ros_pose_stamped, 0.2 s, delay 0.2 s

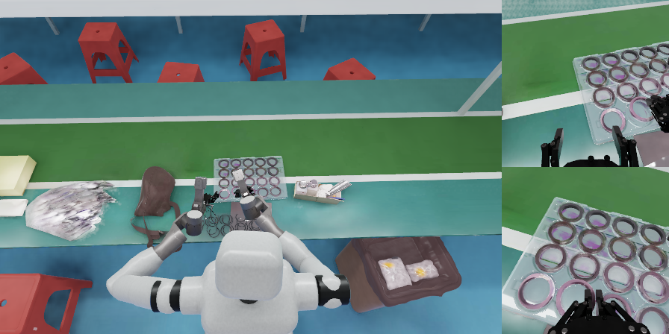R 551 19 50, 72 15 -68, 28 -96 9, 7. L 499 175 114, 81 -15 -57, -18 -98 0, 69. Camera -149 9 1359, 53 -3 -85, -3 -100 1
right_pose: {position: {x: 0.5508, y: 0.0188, z: 0.0495}, orientation: {x: -0.904, y: -0.149, z: -0.400, w: 0.018}}
right_gripper: {position: 0.0069}
left_pose: {position: {x: 0.4995, y: 0.1749, z: 0.1140}, orientation: {x: 0.883, y: -0.079, z: 0.461, w: 0.044}}
left_gripper: {position: 0.0694}

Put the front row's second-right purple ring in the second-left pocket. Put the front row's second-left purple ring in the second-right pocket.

right_pose: {position: {x: 0.5490, y: 0.0188, z: 0.0372}, orientation: {x: -0.904, y: -0.147, z: -0.401, w: 0.018}}
right_gripper: {position: 0.0000}
left_pose: {position: {x: 0.4989, y: 0.1745, z: 0.1131}, orientation: {x: 0.883, y: -0.080, z: 0.461, w: 0.043}}
left_gripper: {position: 0.0702}
